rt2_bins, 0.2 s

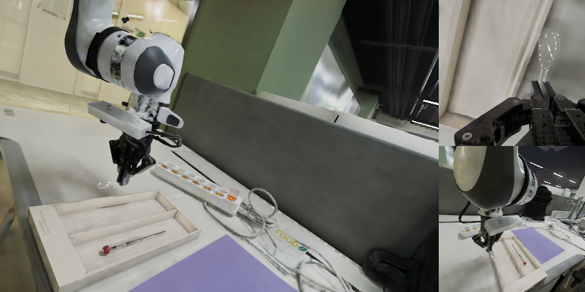R 410 219 60, -2 0 -100, -32 95 1, 8. Camera 123 -220 336, 80 57 -21, 60 -71 37

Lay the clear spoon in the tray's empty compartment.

0 123 111 127 128 128 100 255
